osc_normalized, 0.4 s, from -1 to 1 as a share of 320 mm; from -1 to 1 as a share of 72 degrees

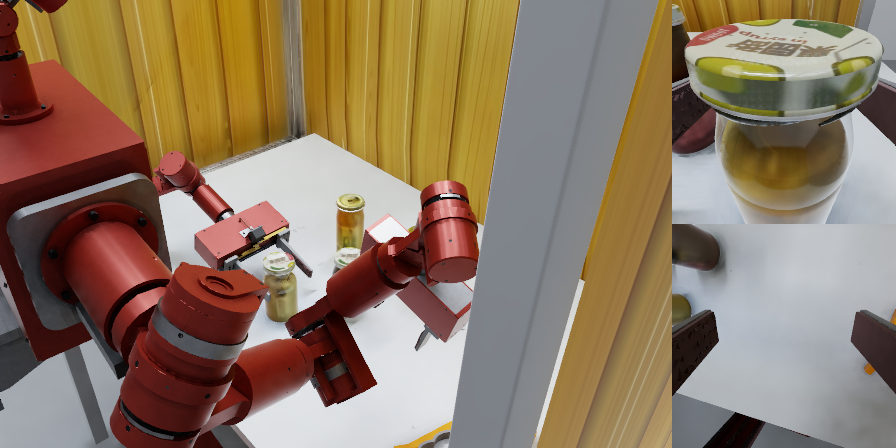R 368 -263 168, 16 33 -93, 12 -94 -32, 81. L 335 -5 88, 9 -97 -25, -100 -9 -1, 87. Camera -122 -747 815, 50 65 -57, 79 -61 0

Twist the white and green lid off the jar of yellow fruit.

[0.000, 0.000, 0.000, 0.000, 0.000, 0.000, -0.72, -0.007, 0.017, -0.027, 0.000, 0.000, 0.000, -0.87]
